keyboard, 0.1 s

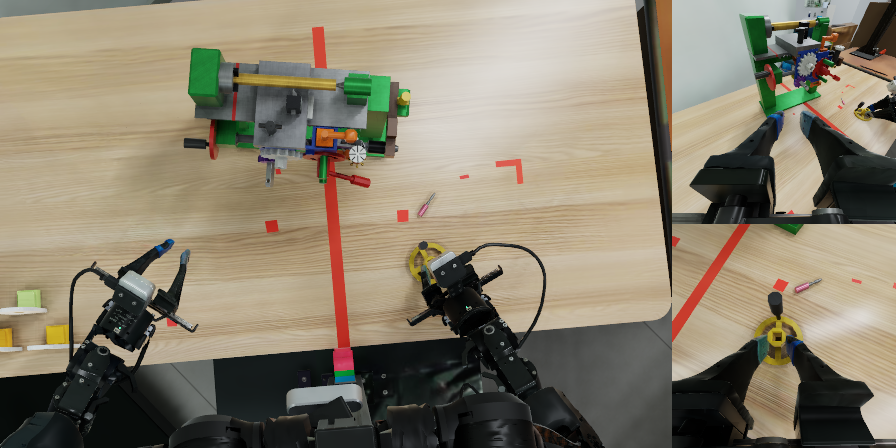R 155 1447 53, -37 71 60, 86 2 51, 20. L -223 1245 68, 50 25 83, 86 0 -52, 21. Camera 1470, 0 100 8, 100 0 0

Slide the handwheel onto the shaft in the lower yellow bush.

R> x20
